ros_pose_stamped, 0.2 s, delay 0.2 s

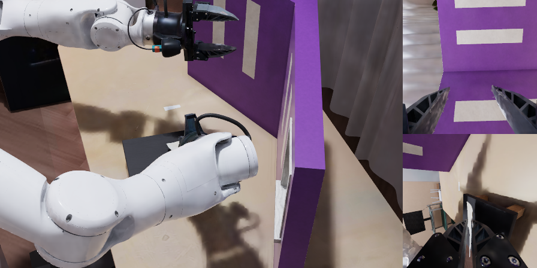R 466 -44 108, -4 82 -57, -2 -57 -82, 5. L 614 65 289, 88 -47 0, 0 0 -100, 69. Camera 196 -908 1033, 24 67 -70, 94 -34 1
right_pose: {position: {x: 0.4664, y: -0.0443, z: 0.1078}, orientation: {x: -0.885, y: 0.000, z: 0.021, w: 0.464}}
right_gripper: {position: 0.0048}
left_pose: {position: {x: 0.6142, y: 0.0648, z: 0.2893}, orientation: {x: -0.366, y: 0.605, z: -0.606, w: 0.365}}
left_gripper: {position: 0.0694}

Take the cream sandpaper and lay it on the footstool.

right_pose: {position: {x: 0.4642, y: -0.0421, z: 0.1003}, orientation: {x: -0.885, y: 0.000, z: 0.023, w: 0.465}}
right_gripper: {position: 0.0000}
left_pose: {position: {x: 0.6142, y: 0.0647, z: 0.2893}, orientation: {x: -0.366, y: 0.605, z: -0.606, w: 0.364}}
left_gripper: {position: 0.0698}
